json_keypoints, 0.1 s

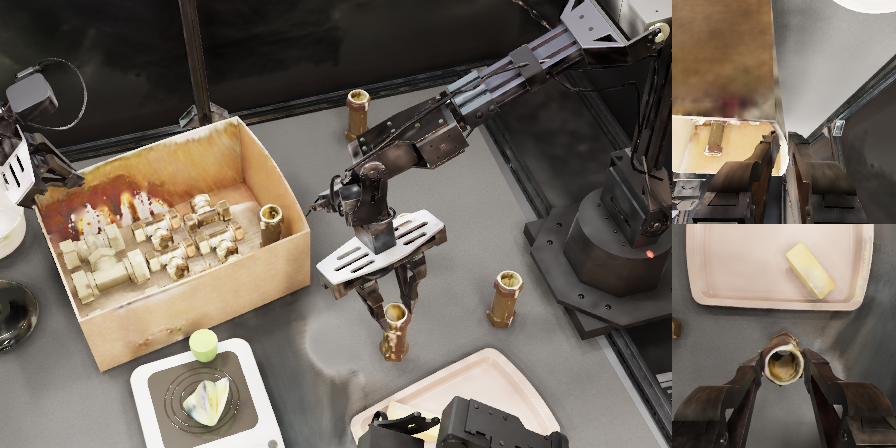R -46 -139 108, -26 -9 -96, -26 96 -2, 29. L 271 194 122, 14 -67 -73, 98 19 0, 6. Camera -609 108 1022, 61 -19 -77, -29 -96 0
{"right": {"points": [-15.5, -127.4, 223.1, -39.9, -162.2, 108.2, -52.8, -114.9, 107.1]}, "left": {"points": [254.2, 274.7, 209.7, 283.1, 196.6, 122.3, 258.0, 191.7, 122.2]}}

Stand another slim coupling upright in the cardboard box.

{"right": {"points": [-16.1, -125.3, 242.9, -44.2, -143.4, 127.2, -49.6, -123.6, 127.2]}, "left": {"points": [254.4, 276.3, 205.5, 279.3, 199.3, 116.3, 259.6, 195.7, 116.2]}}
